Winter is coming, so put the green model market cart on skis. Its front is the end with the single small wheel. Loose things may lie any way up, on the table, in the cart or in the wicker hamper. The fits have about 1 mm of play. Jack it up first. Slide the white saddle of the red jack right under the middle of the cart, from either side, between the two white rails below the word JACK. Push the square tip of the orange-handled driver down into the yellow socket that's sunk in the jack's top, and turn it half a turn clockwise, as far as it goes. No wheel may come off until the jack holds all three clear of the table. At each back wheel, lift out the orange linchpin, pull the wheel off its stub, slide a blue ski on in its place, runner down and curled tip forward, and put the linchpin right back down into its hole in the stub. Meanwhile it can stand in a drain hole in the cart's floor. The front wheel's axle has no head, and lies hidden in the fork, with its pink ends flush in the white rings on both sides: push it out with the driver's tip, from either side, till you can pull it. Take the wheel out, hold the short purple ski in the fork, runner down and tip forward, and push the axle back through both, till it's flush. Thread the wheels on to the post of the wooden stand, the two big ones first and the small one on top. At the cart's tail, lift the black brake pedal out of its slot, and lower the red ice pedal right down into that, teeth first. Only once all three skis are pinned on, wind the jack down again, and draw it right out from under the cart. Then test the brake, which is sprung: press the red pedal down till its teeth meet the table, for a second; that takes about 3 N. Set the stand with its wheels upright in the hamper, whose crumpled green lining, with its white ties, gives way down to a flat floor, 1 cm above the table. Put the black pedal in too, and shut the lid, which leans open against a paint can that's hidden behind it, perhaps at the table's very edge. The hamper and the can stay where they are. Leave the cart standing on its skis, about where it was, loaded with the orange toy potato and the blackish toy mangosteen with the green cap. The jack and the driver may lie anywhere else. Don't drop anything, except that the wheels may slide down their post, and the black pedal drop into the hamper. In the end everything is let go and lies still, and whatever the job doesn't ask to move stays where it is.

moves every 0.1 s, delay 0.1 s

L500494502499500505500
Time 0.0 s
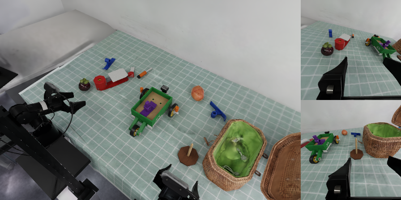C552 R527677307548540578583507445100 L418673390567539563573479435099

L500487505498500509500
L502484512495500516500
L505484518494500520500
L507491527493501523493
L509496534493502523493
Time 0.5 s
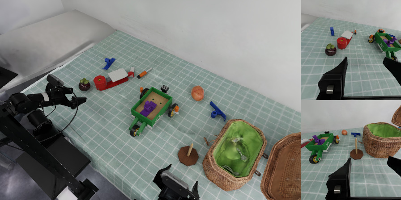C552 R527677307548540578583507445100 L419669394558555560576489436098

L510503541492503522492
L511507544491505519495
L511513549490506518493
L511516552490507517495
L510521554488510517495
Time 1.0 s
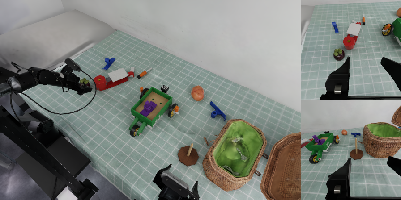C552 R527677307548540578583507445100 L422672412539578548573505432085

L510524554486512517500
L510530549484515516500
L509535544482517515500
L507536531485515511500
L505533520488512508500
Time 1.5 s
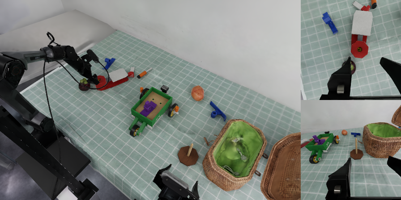C552 R527677307548540578583507445100 L426685433525594523558505419082

L503520509493507504500
L502509504496503501500
L501501501
hold
L502499500
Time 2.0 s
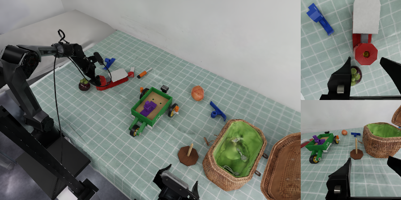C552 R527677307548540578583507445100 L427692436521597514551501414082

L502500500
hold
hold
hold
hold
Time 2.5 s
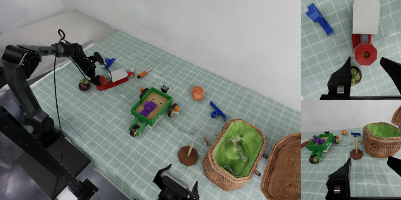C552 R527677307548540578583507445100 L427691437522597513551500414082

hold
L504510502
L508520504501501500500
L511527506
L512529507
L509520504
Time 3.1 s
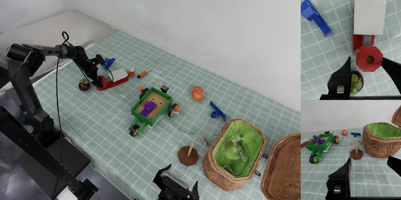C552 R527677307548540578583507445100 L429697438522597512551500414082

L505510501
L503503500
L502501499
L502501499
L502502499
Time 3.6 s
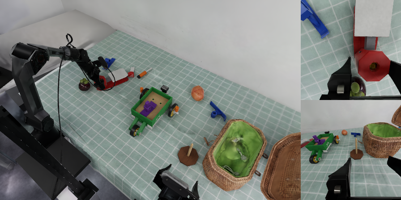C552 R527677307548540578583507445100 L430701439522597513551500414082

hold
hold
hold
hold
hold
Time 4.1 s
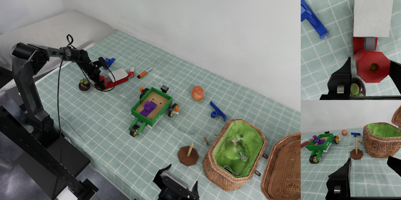C552 R527677307548540578583507445100 L430701439522597514551501414082

L500499500500500500470
L500499500500500500470
L500500500500500500484
L499500500500500500491
L500499500500500500491
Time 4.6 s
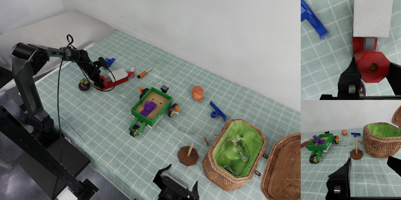C552 R527677307548540578583507445100 L430701439522597514551501414062

L500500500500500500491
L500487500
L500475499
L503455499501506500490
L506436502505511499490
L510422500509518498490
L511416495511523498490
L512418484510528498490
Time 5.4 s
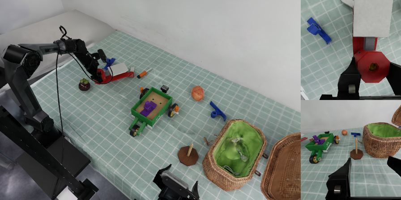C552 R527677307548540578583507445100 L432684437524596511539501408062

L512421475510530498490
L519447464506537498490
L527471457503543499490
L531511464500542500490
L529538474498538502490
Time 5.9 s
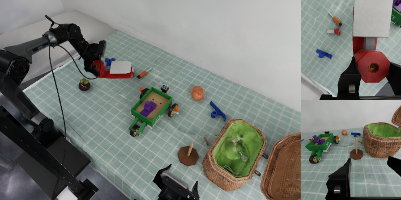C552 R527677307548540578583507445100 L439664425529595504490507401062

L522558483498532503490
L517566488498528504490
L512562492500523502490
L509556493501519501490
L508543496501512500490
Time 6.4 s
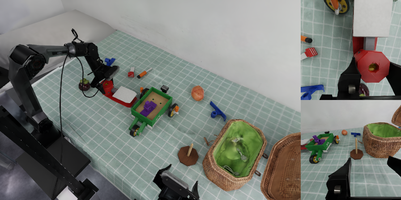C552 R527677307548540578583507445100 L445690416521597486448499414062

L508533497501507499490
L507516500501502498490
L506504500
L504499500
L503498500
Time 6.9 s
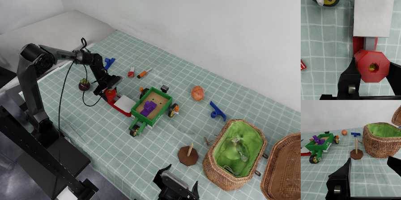C552 R527677307548540578583507445100 L447701415520597486441501419062

L503498500
L502498500
L502498500
L502498500
L501498501
L501498501
L501498501
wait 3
L505499497
L510500493
L516500489
L520500487
L522500487
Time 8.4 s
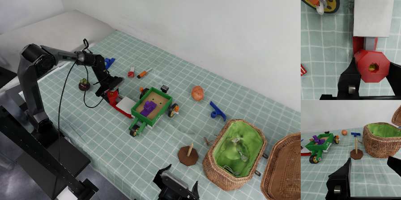C552 R527677307548540578583507445100 L450701412520597485440500420062

L523501486
L523501486
L522501484
L523501484
L523501484
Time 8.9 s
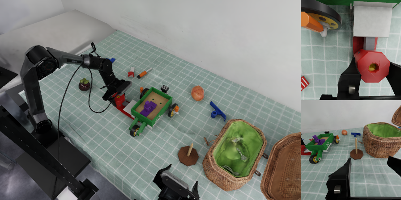C552 R527677307548540578583507445100 L460701406521597486441501419062

L524501484
L524501484
L523500485
L521500486
L513501492
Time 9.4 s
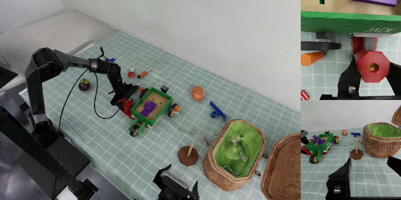C552 R527677307548540578583507445100 L470701399521597485442500419062

L506501497
hold
L500501502
L499501503
L499501502
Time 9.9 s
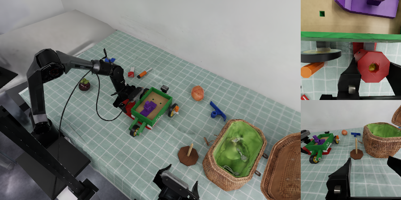C552 R527677307548540578583507445100 L473701397521597485442500419062

hold
hold
L499500501500500500516
L499500501500500500516
L499501500500500500510
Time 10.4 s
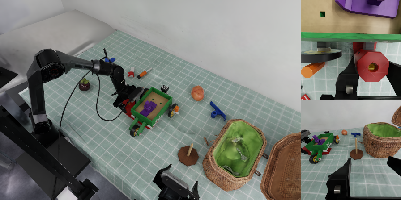C552 R527677307548540578583507445100 L473701397521597486441501419071

L498501500
L498501500
L498501500
L494488501
L491475503499500501500
L492460511499491500500
L493451519499482499500
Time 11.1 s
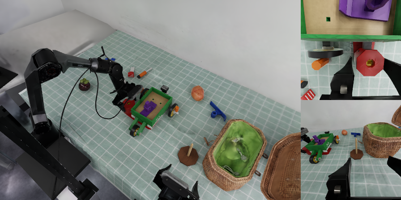C552 R527677307548540578583507445100 L472696398522597487442502419076

L500451540500465494485
L505454556501453491485
L509471570502450490478
L512485579503451489484
L514504581503455489482
